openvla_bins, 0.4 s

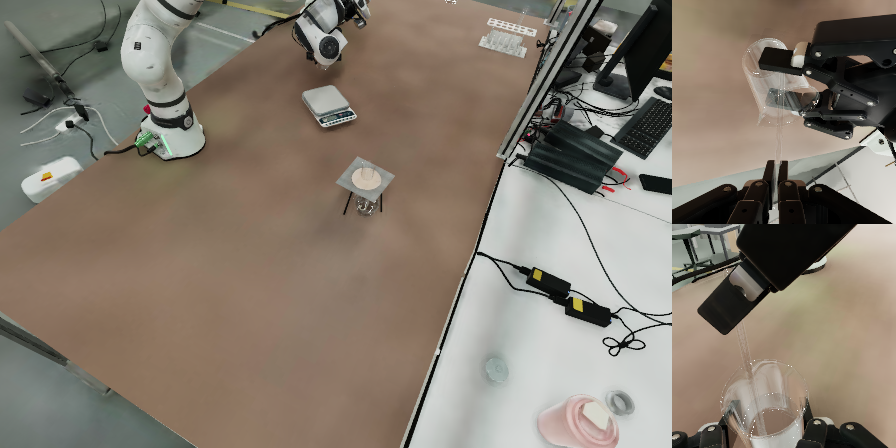R -55 -690 1534, -9 -32 94, 100 -2 9, 53. L -70 -763 1480, -78 57 27, 10 53 -84, 6. Camera 880, 6 -58 -81

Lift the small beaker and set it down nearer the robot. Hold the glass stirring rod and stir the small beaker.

128 128 128 128 128 128 38 127 130 134 114 141 127 0
